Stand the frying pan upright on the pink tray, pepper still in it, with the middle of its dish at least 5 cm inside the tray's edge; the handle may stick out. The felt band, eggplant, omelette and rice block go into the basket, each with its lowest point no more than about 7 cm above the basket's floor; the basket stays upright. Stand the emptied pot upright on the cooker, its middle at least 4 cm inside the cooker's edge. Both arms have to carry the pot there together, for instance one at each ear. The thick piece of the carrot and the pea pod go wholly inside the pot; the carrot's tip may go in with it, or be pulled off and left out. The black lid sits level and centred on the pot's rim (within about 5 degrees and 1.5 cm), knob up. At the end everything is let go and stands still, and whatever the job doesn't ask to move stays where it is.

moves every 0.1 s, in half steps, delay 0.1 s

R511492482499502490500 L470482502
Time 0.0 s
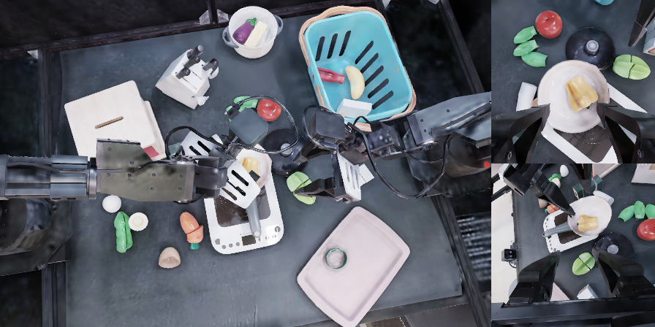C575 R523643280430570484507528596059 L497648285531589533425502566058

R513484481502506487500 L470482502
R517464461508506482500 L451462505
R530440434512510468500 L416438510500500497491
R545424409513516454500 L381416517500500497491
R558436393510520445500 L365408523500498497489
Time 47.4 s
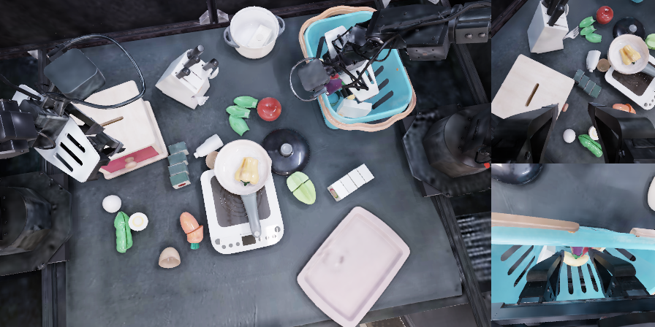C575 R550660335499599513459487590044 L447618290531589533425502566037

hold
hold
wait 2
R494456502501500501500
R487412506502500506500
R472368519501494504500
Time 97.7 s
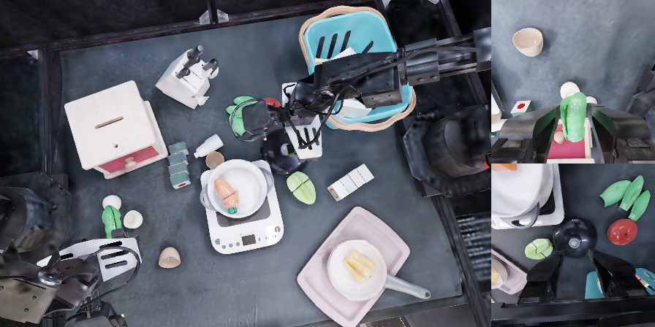C575 R521659301490599493486506599044 L443648251499597525596494527031

R503540495 L632458546498456480500
R503536495 L642478548498458480500
R503530495 L647490549498460480500
R503530495 L651490548497460479500
R503520495 L654490548497460476500
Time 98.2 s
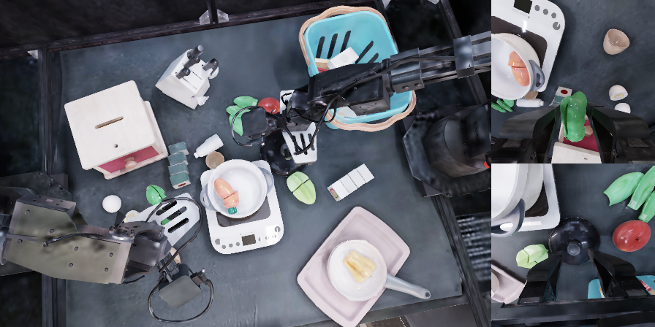C575 R521666301490599493487506599044 L470642262503597525581484556031

R502512493 L654490548499460474500
R503506495 L633494542499466477500
R503504495 L613498534500472482500
R503504495500498497494 L584512522500480484500
R503504495500498497494 L563522517499486487500
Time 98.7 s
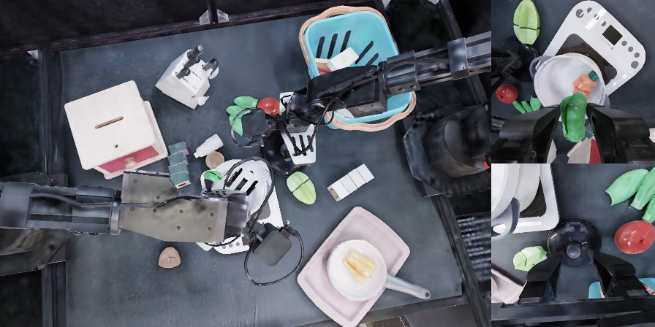C575 R521668301490599493487506599043 L496644271508596526561475575031

R503502495499498499488 L542530511499494490500
R500500497500498500488 L528534507499498493500
R500500500500500500488 L521532506499498493500
R500500500500500500488 L512532505
R500500500500500500488 L510530505
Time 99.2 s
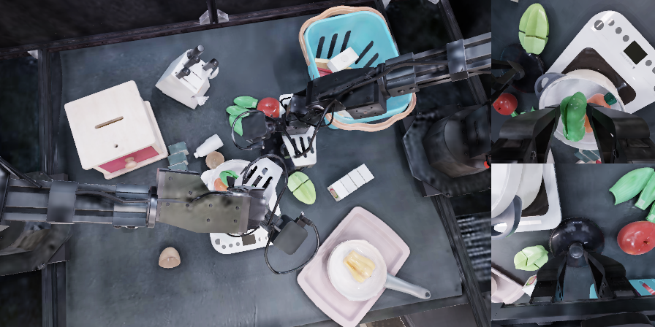C575 R522668300491599493486506599025 L502653273510596525557474578031

R500500500500500500488 L511528506
R500500500500500500494 L508516503
R500500500500500500494 L506506500
R500500500500500500494 L503502495
R500500500500500500504 L502500493
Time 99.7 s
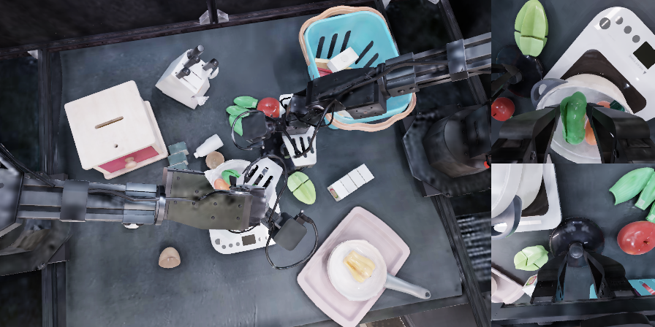C575 R522668300491599493486506599025 L503657275511596526557472577031

L501500492500498497514
L501500492499498499508
L501500489
L498500489
L498500486
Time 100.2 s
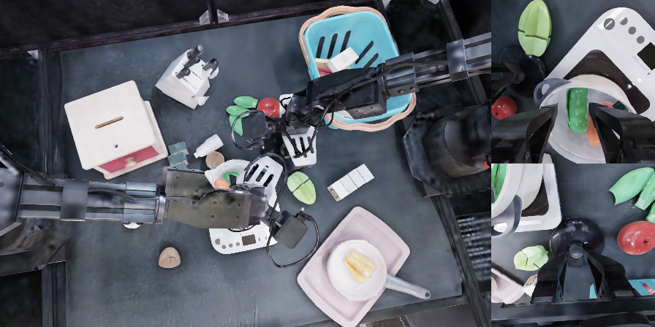C575 R522668300491599493486506599025 L504657276512596527556471578038

L498500486
L499500487
L498500489
L498500489
L498500489
L498500489
L498500489
L499500490
L499500490
L499500490
L499500490
L499500490
R504498507500500500490 L498456489499500496500
R508494512 L498410489499500493500
R509486516 L486380491501502492500
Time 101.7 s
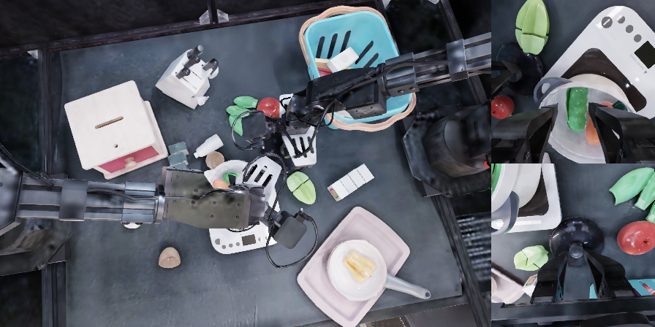C575 R522668300491599493486506599025 L502656275510596526556473579038

R509478519 L483362493501502489500
R500450516501502504490 L447384491501502489500
R496428511 L412414485501502492500
R493406507 L375442479502504496500
R488394505 L357460480
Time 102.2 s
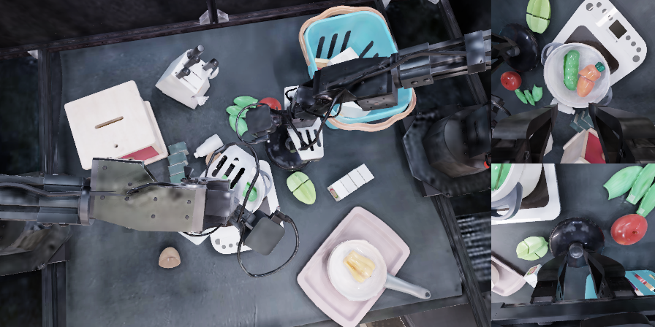C575 R524661302493599493485506599025 L488637273511596526556473579038

R483378499 L350466481501502499500
R479366492 L348470482
R451390460 L351470482
R426420432500500503490 L354470480
R409462412 L382476484
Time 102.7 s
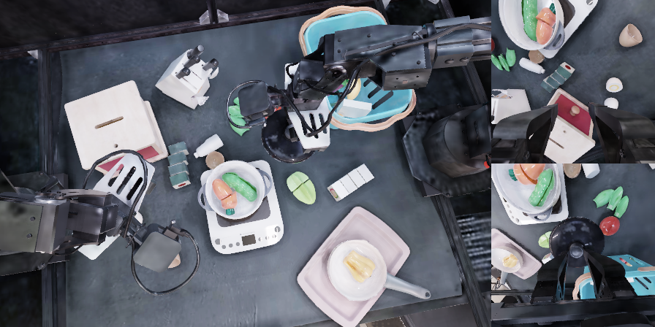C575 R519639298492599493486506599025 L454630268510596525556473578038

R403488412 L410482489
R422508433 L454490496
R442516452 L484496500
R466508477
R479496492 L504500502
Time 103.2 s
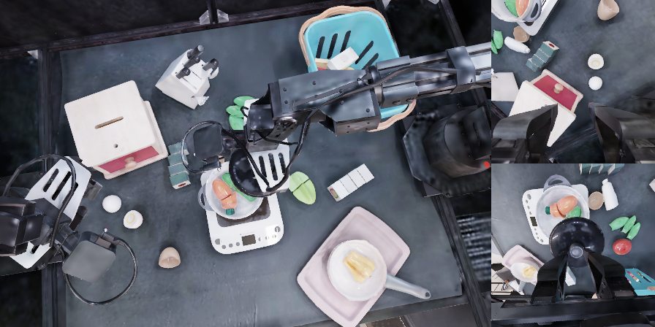C575 R504640283494600493485506599025 L439627266511596525556473578038

R486488499 L506498500
R489488499 L507498502
R490488501 L506500500
R492490499 L506500500
R494494500 L506500500
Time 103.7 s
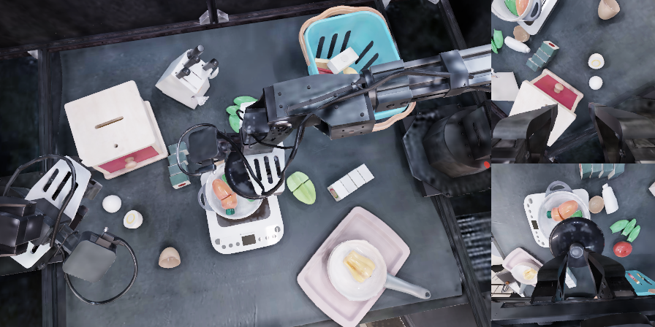C575 R503640282492599493485506599025 L439627266511596526556472578038

R497494500 L504498499
L503498500
L503498500
L503498500
L503498500
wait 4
R484504485
R467510468
R460518458
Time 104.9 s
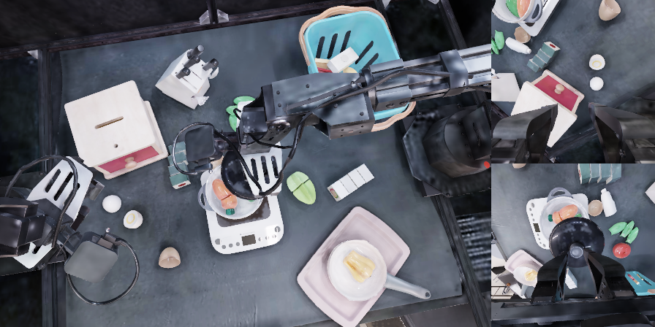C575 R500639281491599493486506599025 L440627266512596526556472578038

R460522455
R474520467
R483518478
R492518491
R499520496
